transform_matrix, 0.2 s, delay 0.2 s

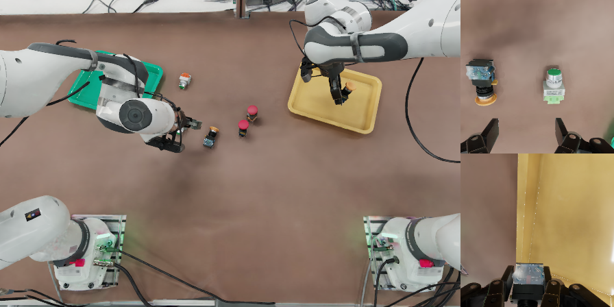R 477 -342 120, -39 -42 -82, 92 -20 -34, 37. L 397 199 110, 40 -15 -91, 30 95 -2, 68. Camera -12 32 936, 33 2 -95, 0 -100 -2
right matrix: 0.026 0.920 -0.391 0.477 0.886 -0.202 -0.417 -0.342 -0.463 -0.336 -0.820 0.120; gripper: 0.037
left matrix: -0.868 0.298 0.397 0.397 0.261 0.954 -0.147 0.199 -0.423 -0.024 -0.906 0.110; gripper: 0.068

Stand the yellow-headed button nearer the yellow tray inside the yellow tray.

right matrix: 0.205 0.905 -0.374 0.510 0.758 -0.388 -0.524 -0.380 -0.619 -0.176 -0.765 0.099; gripper: 0.000
left matrix: -0.828 0.269 0.491 0.401 0.236 0.963 -0.130 0.228 -0.508 0.008 -0.861 0.107
